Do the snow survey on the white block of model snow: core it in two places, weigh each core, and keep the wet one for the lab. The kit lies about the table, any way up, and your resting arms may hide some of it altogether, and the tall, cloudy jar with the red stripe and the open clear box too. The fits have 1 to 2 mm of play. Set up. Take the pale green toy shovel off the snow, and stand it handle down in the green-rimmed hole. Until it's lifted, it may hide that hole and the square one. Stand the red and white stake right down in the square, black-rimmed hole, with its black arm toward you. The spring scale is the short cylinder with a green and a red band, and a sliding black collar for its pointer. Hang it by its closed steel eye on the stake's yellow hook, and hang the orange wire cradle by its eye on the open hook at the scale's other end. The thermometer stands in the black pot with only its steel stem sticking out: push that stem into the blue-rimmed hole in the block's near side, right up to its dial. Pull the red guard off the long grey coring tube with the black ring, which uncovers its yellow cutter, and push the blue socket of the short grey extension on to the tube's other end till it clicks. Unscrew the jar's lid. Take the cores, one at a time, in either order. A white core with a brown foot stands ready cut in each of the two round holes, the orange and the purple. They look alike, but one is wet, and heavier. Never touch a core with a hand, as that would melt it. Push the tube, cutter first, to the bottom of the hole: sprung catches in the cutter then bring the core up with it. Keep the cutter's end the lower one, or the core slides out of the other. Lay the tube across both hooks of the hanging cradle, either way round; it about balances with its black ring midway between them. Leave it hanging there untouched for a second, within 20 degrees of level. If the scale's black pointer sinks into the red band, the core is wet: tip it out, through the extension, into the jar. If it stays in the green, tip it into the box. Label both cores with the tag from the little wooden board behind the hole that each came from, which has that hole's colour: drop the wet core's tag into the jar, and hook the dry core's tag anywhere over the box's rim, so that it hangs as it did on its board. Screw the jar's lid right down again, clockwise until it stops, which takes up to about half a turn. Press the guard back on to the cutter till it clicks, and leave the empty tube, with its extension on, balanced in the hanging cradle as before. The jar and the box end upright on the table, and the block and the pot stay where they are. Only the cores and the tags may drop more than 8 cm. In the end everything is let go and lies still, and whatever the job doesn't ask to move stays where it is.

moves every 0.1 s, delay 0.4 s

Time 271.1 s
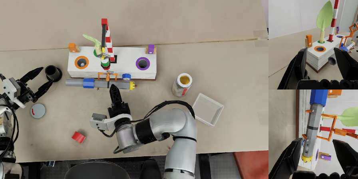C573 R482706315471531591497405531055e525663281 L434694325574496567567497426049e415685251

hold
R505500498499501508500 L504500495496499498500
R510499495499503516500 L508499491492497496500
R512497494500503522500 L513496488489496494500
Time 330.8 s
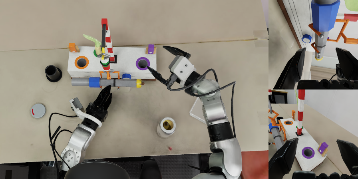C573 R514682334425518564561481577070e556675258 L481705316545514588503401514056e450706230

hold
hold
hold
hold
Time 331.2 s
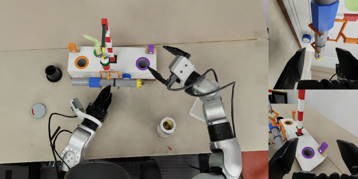C573 R514682334425518564561481577070e556675258 L481705316545514588503401514056e450706230

hold
hold
hold
hold
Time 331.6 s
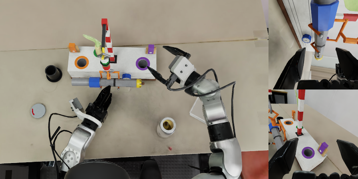C573 R514682334425518564561481577070e556675258 L481705316545514588503401514056e450706230

hold
R495503488500500496500 L492498496504501507500
R490506476501500493500 L484496491507502513500
R484507467502500490500 L478494489510503518500
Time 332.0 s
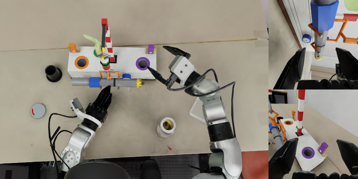C573 R514682334425518564561481577070e556675258 L481705316545514588503401514056e449706230

R480504465503499491500 L477493489511504519500
R479503466504500490494 L476493491511504519500
R479503467505500489494 L476494492511504519500
R479504469506501487493 L476495494511503519500
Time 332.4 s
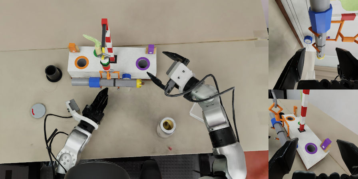C573 R513685329427523564560477576070e559674254 L478705313545514588512401509056e446706228

R480505471506502486500 L474497495511503519500
R480508474506502484495 L473497496511502519500
R480511476506503483500 L473498497511503519500
R482512481506504483495 L472498499511502519500
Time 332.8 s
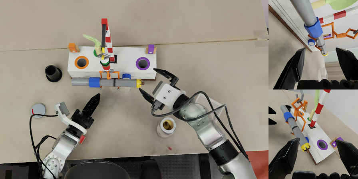C573 R507687317431529566557466575065e563671247 L470704310548514587535406496056e436704225

R483513484506504483500 L471500501511502520500
R486515489505504483495 L470502503511502520500
R489516492505505483500 L469503504511502521500
R491517496505506484500 L468503506511501521500
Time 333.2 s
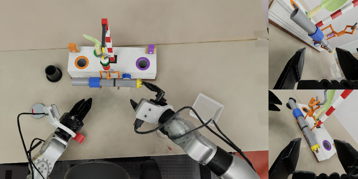C573 R500687309438535570551450570059e563669248 L463703307549514586554418482056e429700223

R491517497504505484500e471511533 L467503507511501521500
R492517500504505483500e468510531 L467504508511501520500
R493518502504505483500 L466504508512501520500
R492520505504506483500 L474502507508499514500
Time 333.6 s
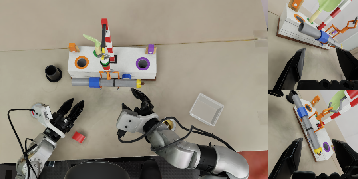C573 R493689306448538576544435562053e557673257 L455704307551514585570436469056e423696223

R493518508506507482500 L482499505505498508500
R492517511507507482500 L489497504502498503500
R491520511506506481500 L490497504502497502500
R490521513506506483500 L491497504502497502500
